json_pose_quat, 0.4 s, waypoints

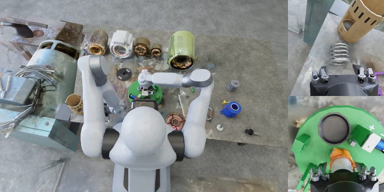R 513 -9 76, 26 0 -97, -1 100 0, 74. L 336 330 62, 23 56 -80, 91 18 38, 64. Camera -170 2 1291, 46 0 -89, 2 -100 1
{"right": {"position": [0.513, -0.009, 0.076], "rotation": [0.129, -0.005, 0.992, 0.001], "gripper": 0.074}, "left": {"position": [0.336, 0.330, 0.062], "rotation": [0.077, -0.563, -0.764, -0.307], "gripper": 0.064}}

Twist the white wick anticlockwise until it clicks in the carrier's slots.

{"right": {"position": [0.496, -0.008, 0.141], "gripper": 0.076}, "left": {"gripper": 0.065}}
